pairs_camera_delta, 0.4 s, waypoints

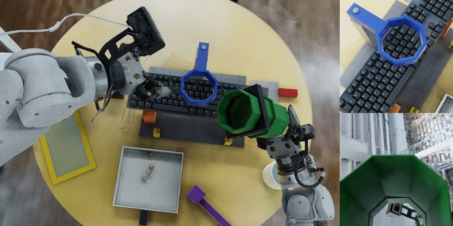R 246 -1 674, -36 -93 3, -68 29 67, 99. L -11 -95 557, 75 -24 61, 45 87 -22, 103. Camera 918, 0 -31 -95

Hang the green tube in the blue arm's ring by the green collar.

R: position x=-15 y=+5 z=+2 rotation rx=-0.3 ry=-10.9 rz=+2.9 grip=-40 | L: position x=+37 y=+10 z=-27 rotation rx=+0.3 ry=+1.2 rz=+3.6 grip=+5
